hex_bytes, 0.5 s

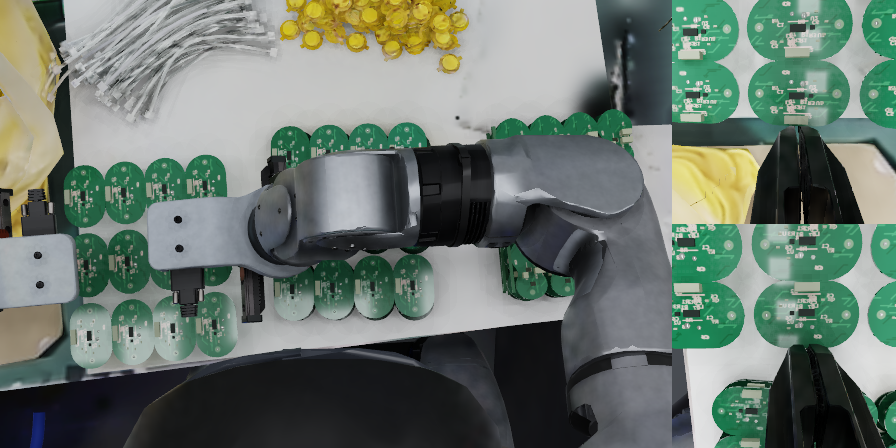R -81 683 79, -40 92 -3, -8 0 100, 0. L -224 682 65, 38 91 15, 9 12 -99, 0. Camera 726, 0 99 15, 100 0 0

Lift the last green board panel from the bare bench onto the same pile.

6B182B7707ED7C282FFFF9427BA8957EC813825FFF
